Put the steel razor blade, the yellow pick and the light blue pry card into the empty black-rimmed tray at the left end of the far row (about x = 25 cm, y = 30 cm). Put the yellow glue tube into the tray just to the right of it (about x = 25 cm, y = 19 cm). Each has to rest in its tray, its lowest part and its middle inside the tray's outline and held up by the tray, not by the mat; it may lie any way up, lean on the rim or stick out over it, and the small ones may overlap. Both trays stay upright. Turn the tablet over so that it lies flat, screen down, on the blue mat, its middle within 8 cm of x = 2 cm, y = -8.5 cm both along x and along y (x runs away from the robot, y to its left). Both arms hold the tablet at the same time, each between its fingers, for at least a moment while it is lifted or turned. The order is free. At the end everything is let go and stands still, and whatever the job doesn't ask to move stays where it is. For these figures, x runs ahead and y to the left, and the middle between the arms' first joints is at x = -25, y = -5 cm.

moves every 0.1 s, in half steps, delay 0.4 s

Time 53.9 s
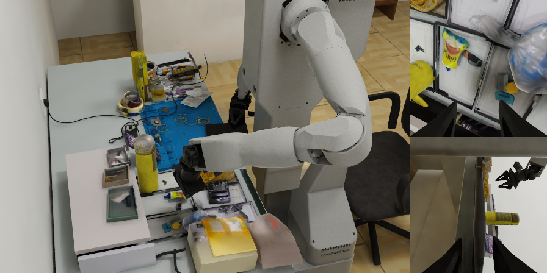C538 R526824684478500402500400500031e575745803 L482796563480592533540538417043e586706508

R499498498500498500485 L582488570556510516500
R500502500502500500493 L587492575556510516500
R500502500502500500493 L590498578557512518500
R500502500500500500493 L593500581560512517500
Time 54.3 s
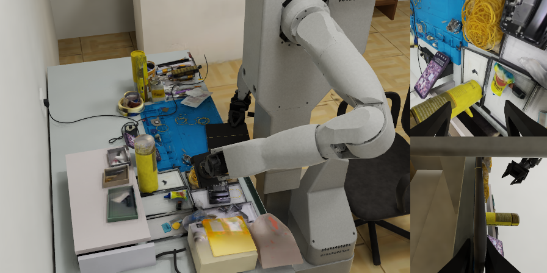C538 R526824683479500402500400500011e575746802 L494789577472569567526573436054e598700508

L584502576556510516500
L576506568548510514500
L552508550533506510500
L529504534521504507500
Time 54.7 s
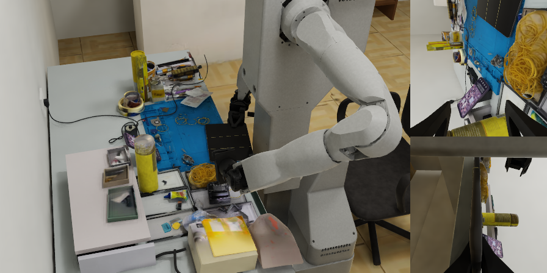C538 R526824683479499402500400501008e575746802 L509785591472534590511594468054e603700508

L509500515509502504500
Le507512504
Le510506502
L502504500
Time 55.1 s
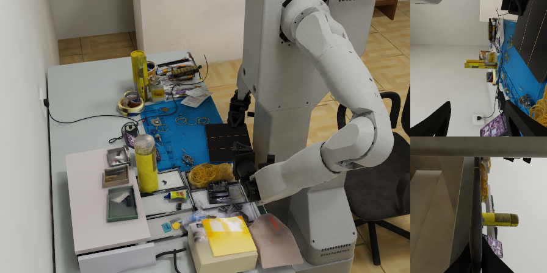C538 R526824683479499402500400500008e575746802 L523786603476504597502600496054e601706509

L512508503
L508506502
L494498499
L490494498
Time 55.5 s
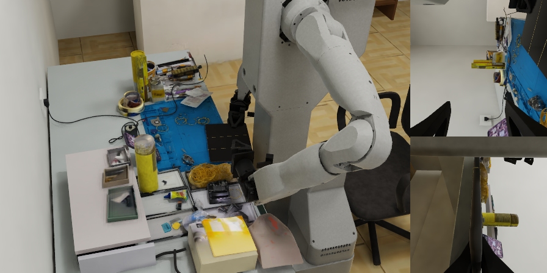C538 R526824683479499402501400500008e575746802 L522785604476499597498600501054e600709510

hold
hold
hold
R498486500
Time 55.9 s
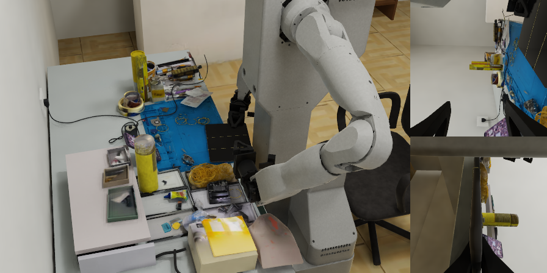C538 R526824683479499402501400500008e575746802 L524786605476499597500600501054e601709510

R494472499
R491452496
R489436495
R478418488494490500493
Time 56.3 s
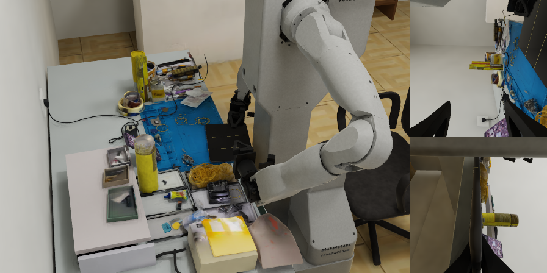C538 R525824683479500402501400500008e575746802 L524786605476499597500600501054e601709510

R470404480492480500493
R455398472491472502493 L497500512
R442394469489470503493 L494500523
R438394466489468503493 L492500525
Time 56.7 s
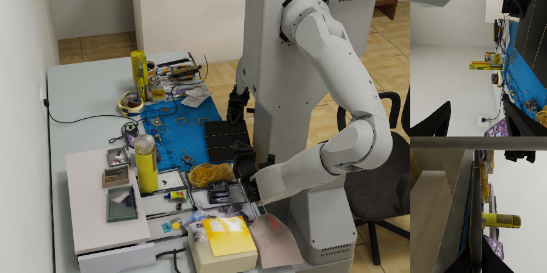C538 R524819682481505402499400495008e572742805 L524786605476499597500600501054e601709510

R441394465489468503493 L493496527
R448400469489472501493 L496498516
R452408470489476501493 L499498506
R465426477488482499493
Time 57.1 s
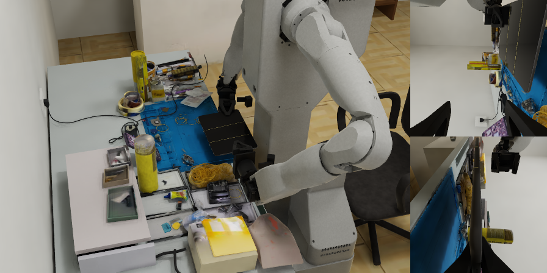C538 R518805679501506400499400494008e561737809 L524787606476501597500600499054e600710510

R474438479488488499493
R487454485488496497493
R497466489490500498493e485496501
R500470492489500495493e489494501
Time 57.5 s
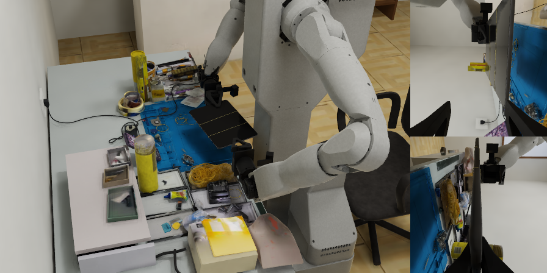C538 R509792674521506402501400494008e550738809 L523786609476500597500600500054e599711510

R498468493490500498493
R491466494488502497493
R496468493488502497493
R502476492492500498493
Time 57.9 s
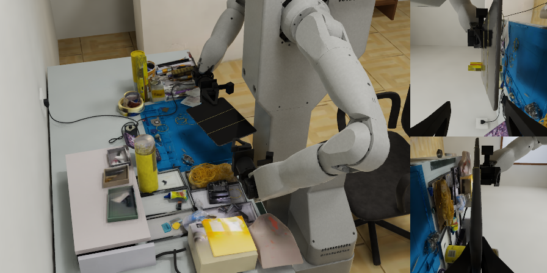C538 R507790673525506403501400494008e547739808 L523786609476500597500600500054e599711510

R501488496
R499496498
R498498500
hold
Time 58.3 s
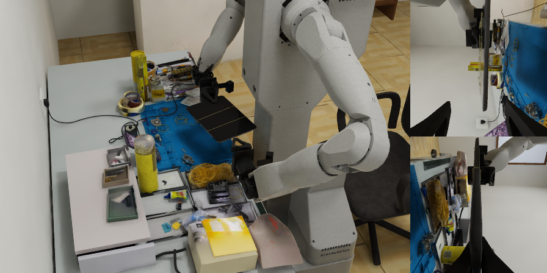C538 R507787672525503403501400498008e546738808 L523786609476500597500600500054e599711510

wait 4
L497500514500500500496
L494500525
L490500541500500500490
L488500550502500500492
Re484488504 L488498555502502500488
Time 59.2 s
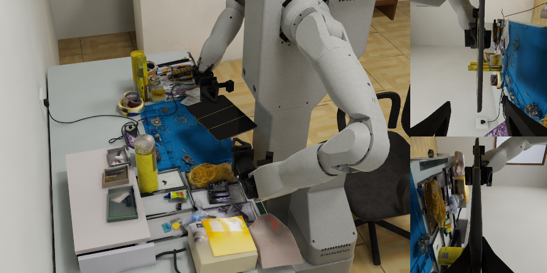C538 R507786672525502403501400498008e546738808 L523786609476500597500600500054e599712510

Re480486505 L488498557502502500492
R496498501 L490498549500500500491
R496498501 L489500543500500500495
L494498532502500500495
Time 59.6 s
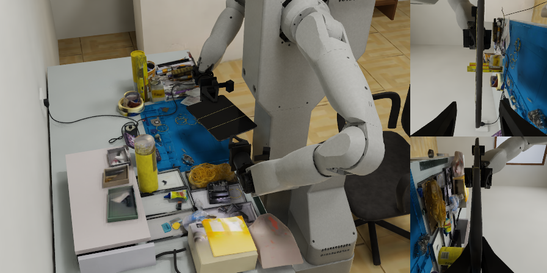C538 R507786672524501403500400499008e545738808 L521787617475500597500600500040e597715511

R506502500 L494500523
L497500512500500500472
L499500504500502500473
L500500500500500500489
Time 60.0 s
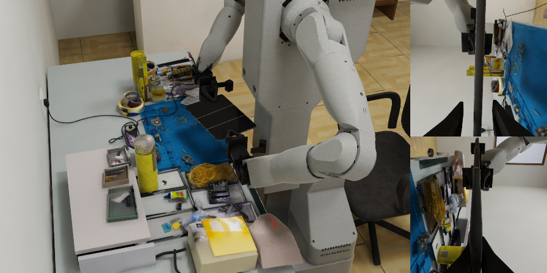C538 R506785672525502403501400499008e543737809 L519787626476500597500600500029e594721512

L500500500498500500493e508504502
L500500498498500500493
L504504499500500498493
R502504499 L502504500
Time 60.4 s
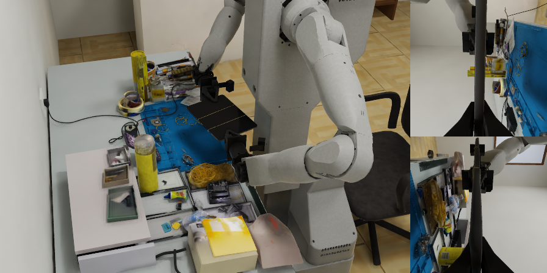C538 R507786672525501403500400499008e543737809 L518787628476499597500600501008e593723513

hold
R500502500502502490493e489494501 L500500500502500490493
R500502500505500479493e485490502 L500500500505500479493
R496498501509500463493 L498500500507500463493
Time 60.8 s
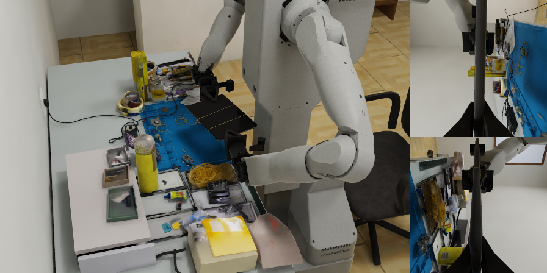C538 R507785672525501403500400499008e543736809 L518786628475499597500600501008e593723513

R494498500512500451493 L496498499512500451493
R498500500516500436493 L498502500516500436493
R498500500518500426493e466478506 L500502500519500424493
R496496501520498418493e455472505 L498500500520498418493
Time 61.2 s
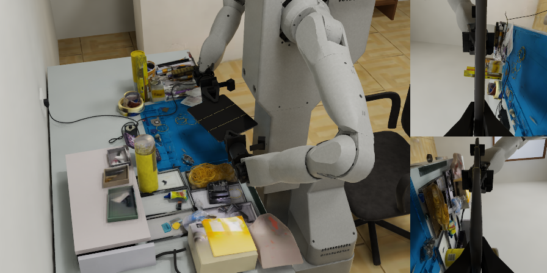C538 R507786672524501403488401496008e541735809 L518787628476499597512599504008e593723513

R493492502522496413493e453470505 L496496499521498415493
R491490502524496403493e456472503 L494496499525498409493
R495490503526496393493e460474503 L496494501526498401493
R495490503527496381493e465476502 L496494501529498392493
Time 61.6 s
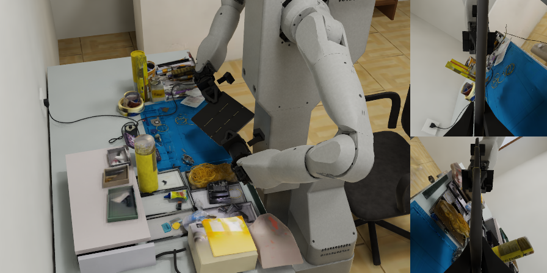C538 R508787672523500403447416487008e538733810 L518787628477500597554583513008e593722513

R497490503530496371493e469480501 L496494501531498382492
R499490504530496361492e473482502 L498494501534498372492
R501488504530496353492e479486501 L500490502538498363493e510506502
R502486507529496349492e484488500 L501486502542498356493e515510506
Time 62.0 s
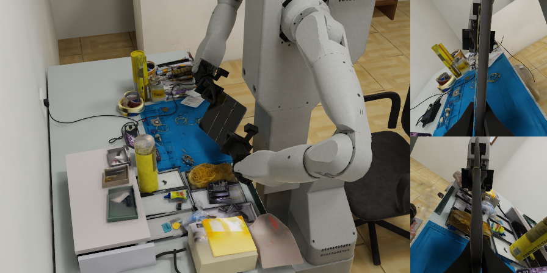C538 R507787672522501403418446480008e534730810 L518787628476501597584551520009e591721512

R504482507528496344492e487490501 L507484504546498349493e517510506
R506480508527498342492 L509482504551498346493e516510504
R505478505525500341492 L507478504551498346493
R503478505524500345492 L503476503550496350493
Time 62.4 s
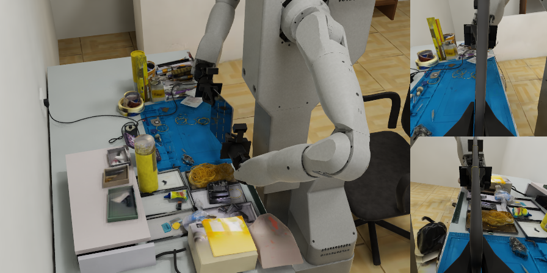C538 R506788671521505402403493479008e531729810 L517789627475504597597507525008e590721512

R501476504522502353492 L500476502548496355493
R497476503518502370492 L494476500542496370493e509508504
R499480504515502390492 L492480500536496389493e509508504
R501484504509500422492 L492486498526496418493
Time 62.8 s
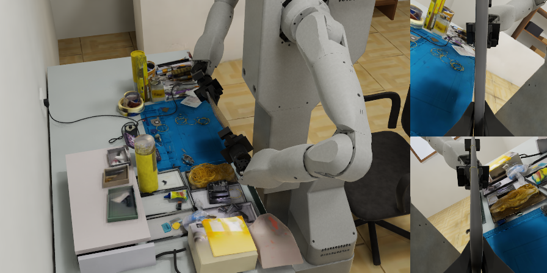C538 R507789672523507403419557485008e530728810 L519790628476506597580444523008e592722512

R505492505504500451492 L498496500515498446493
R503496505500500473492 L494500499507500473493
R501494504499498485493 L492500500502498484493
R499494504497500495493 L492500500500498492493
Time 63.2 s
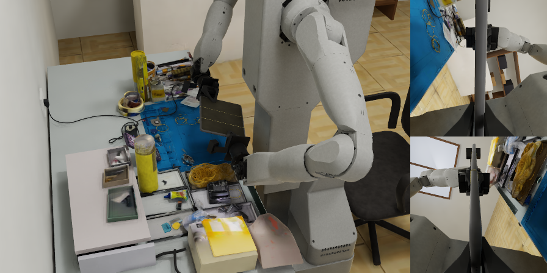C538 R506786671523504403480598499008e529728810 L519787628476501597520402506008e592722512

R501494504e510504500 L492502498
R503496503e510504500 L492502498
R505498503 L494502499
R504498501 L496502499
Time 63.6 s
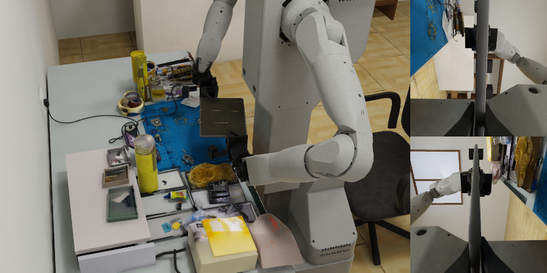C538 R506786672523503403500600503008e529728810 L519787629477500597500400500008e592722513

R502494500 L494500499
R502494500 L494500499
R502496500 L494500499
R504498501 L497502497
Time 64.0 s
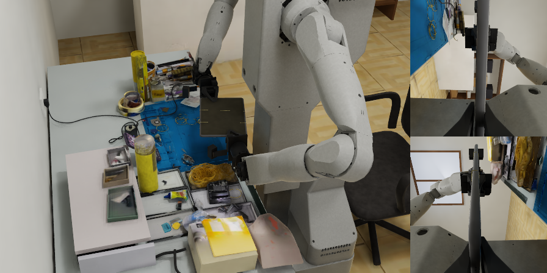C538 R506786672523503403500600503008e530728810 L519787629477501597499400500008e592722513

R502498499 L497502497
R502498499
hold
R502496499 L499500498500500500533
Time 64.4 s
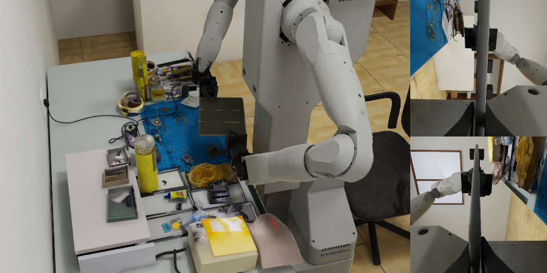C538 R506786672523502403499600502008e530728810 L519787629477500597499400500008e592722513

R502496499 L498500500500500500533
L506500501499502504524
R492492500497502495493 L513500505499504504505
R492494500 L509500504
R492498500 L505498503
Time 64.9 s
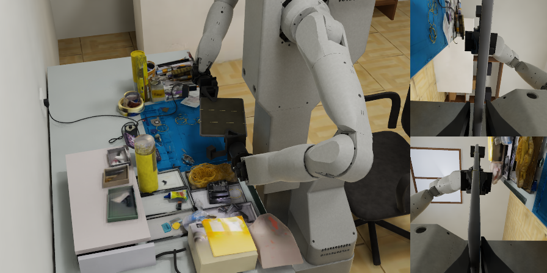C538 R507786672524503403497600503008e530728810 L517787628474501597498400500025e592722513

R494500500 L503498503
R496500501
hold
L509500471502500500508
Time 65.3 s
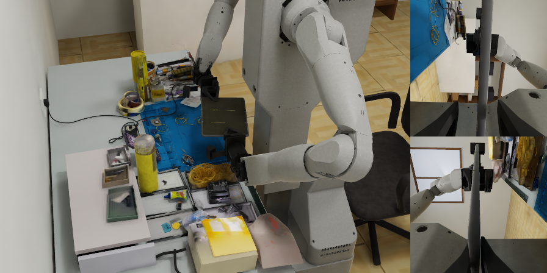C538 R507786672524502403499600502008e530728810 L517787628475501597499400501039e592722513

L514500442502500500508
L520506412497500497514
L523510399495498497510
R503510503500514500493 L518506418496498499509
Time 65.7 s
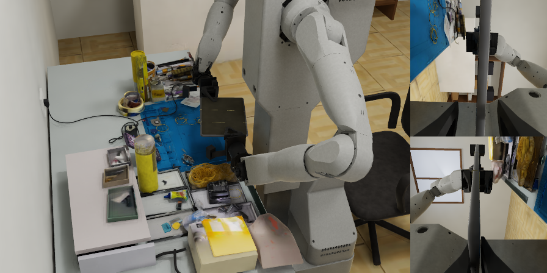C538 R507786672524502403499600502008e530728810 L518786628476500597500400500041e593721512

R508522508500526500493 L512506441496498499505
R520540517500540498493 L504504474
R534552523503546497493 L501500494
R540554522501550494493
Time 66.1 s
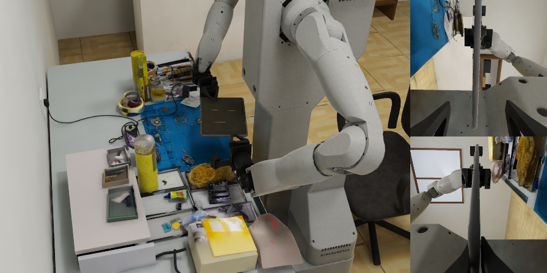C538 R506786672523502403499600502008e531728810 L522786613476500597500400500056e598714510

R543550519501548496493
R544546513499550498493
R547546512500550500493
R557550512500550498493
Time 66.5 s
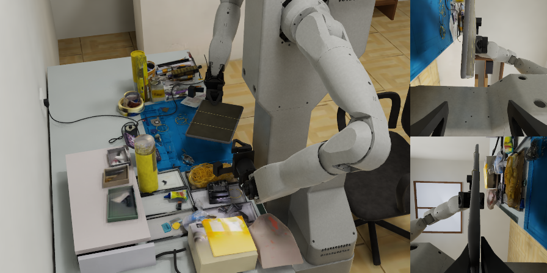C538 R507793675492502400499600502008e536727812 L523787607475501597499400501059e600710510

R563552512500548498493e596554477
R560550509499546498493e605558468
R556550508500550500493e618562457
R548554506500534500493e594552461
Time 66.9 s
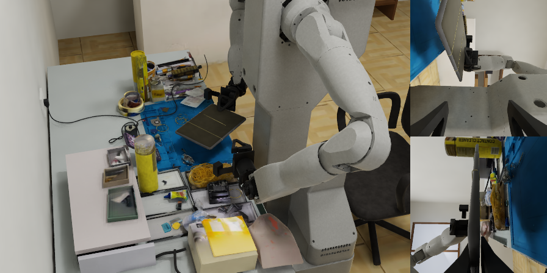C538 R512803679455502411500600502008e547733811 L523787607475501597499400501059e600710510

R548556499500512500493e566538467
R532552498
R513542499501496504493
R505526497501496504493
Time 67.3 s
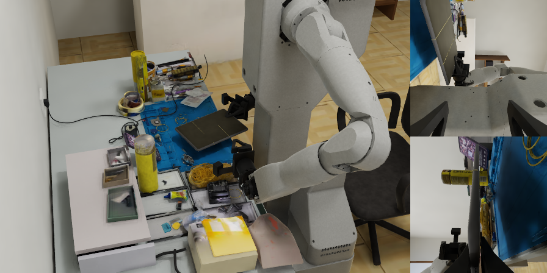C538 R519812682430502429501600501008e563743806 L523787607475501597499400501059e600710510

R504514493
R508512494e516506492
R509512496e518504492
R513508497502496500523
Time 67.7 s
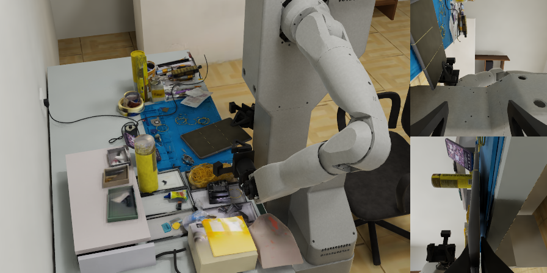C538 R523822683427503432502600501008e571749801 L523787607475501597499400501059e600710510

R518506494502496500523
R517508498504496499518
R514520501507498496500
R514518501507496496500
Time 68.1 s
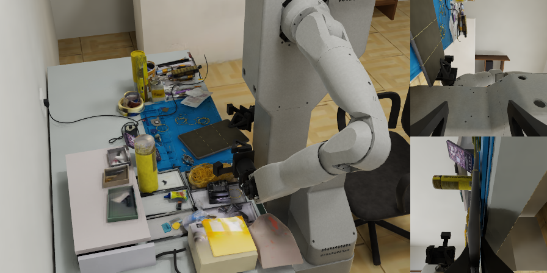C538 R521823682427500432500600500010e573750799 L523787607475501597499400501059e600710510

R516520502509496496500
R512514503507498498500
R507508504
R503506503
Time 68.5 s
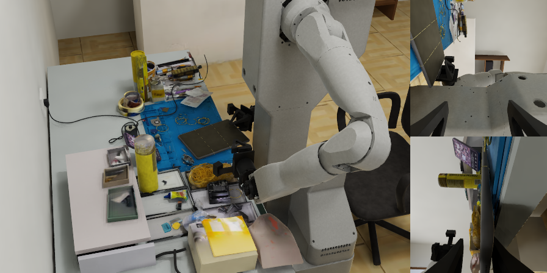C538 R522822681427497431498600498029e573751799 L523787607475501597499400501059e600710510

R501504502
hold
hold
R510500509500500500505
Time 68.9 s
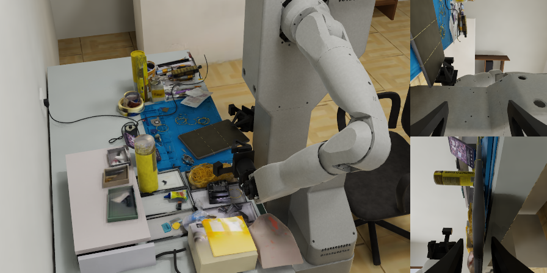C538 R523823681428500431500600500029e573750799 L523787607475501597499400501059e600710510

R520502519500500500505
R535502533500500498511
R543504542500500498509
R541504541500500498511
R538504538500500498507e526476513
R526500527500500500506e523482508
